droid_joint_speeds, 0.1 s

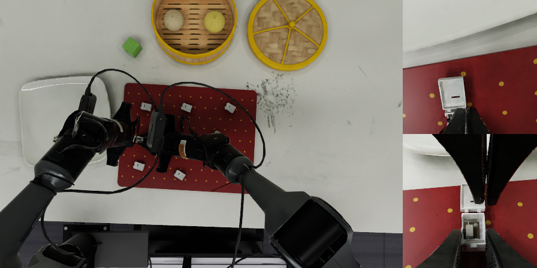R joints 44 129 -69 -64 -36 37, 279 152 16, 9 85 -52, 99 -11 -1, 15. L joints -22 100 -59 -1 51 -98, 291 186 43, 2 -3 -100, 98 -20 2, 0. Camera 267 6 696, 5 0 -100, 3 -100 1

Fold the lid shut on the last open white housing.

[0.00, 0.00, 0.00, 0.00, 0.00, 0.00, 0.94, 0.54, -0.02, 0.15, -0.68, -0.03, 0.87, 1.00]
